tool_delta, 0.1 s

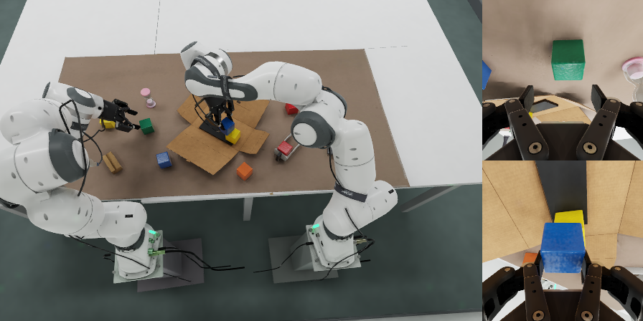R -53 995 643, 33 88 -33, 66 4 75, 49. L -438 1016 672, 60 78 19, -31 1 95, 74. Camera 1111, 1 90 43, 100 -1 0

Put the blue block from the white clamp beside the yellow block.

R534500488486499486460 L502507497496501498499
